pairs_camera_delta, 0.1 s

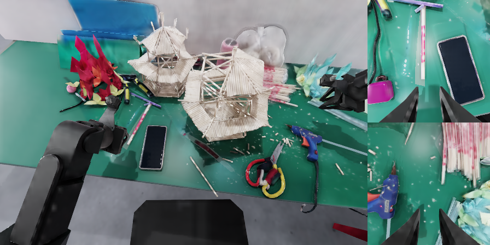R 469 -64 547, -17 24 96, 31 -91 29, 27. L -189 41 498, 15 6 99, 95 27 -17, 29. Base. Camera 549, 0 -50 -87

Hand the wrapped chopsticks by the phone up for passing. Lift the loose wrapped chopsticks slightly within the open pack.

R: position x=+0 y=+0 z=+0 rotation rx=+0.0 ry=+0.1 rz=-0.1 grip=+2 | L: position x=+0 y=+0 z=+0 grip=+1 | base forward=+10 left=-2 turn_left=+0.2
